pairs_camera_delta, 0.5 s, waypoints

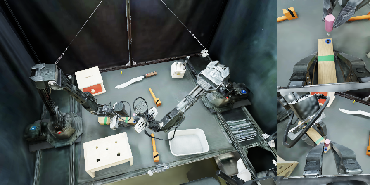R -22 126 926, -61 -14 78, 68 -61 42, 13. L -60 166 998, 80 37 47, -1 80 -61, 45. Camera 905, -1 -61 -79

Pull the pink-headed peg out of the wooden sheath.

R: position x=+11 y=-44 z=+37 rotation rx=+9.7 ry=+4.1 rz=-34.2 grip=-13 | L: position x=-1 y=+0 z=+0 rotation rx=+0.1 ry=-0.1 rz=+0.2 grip=+13
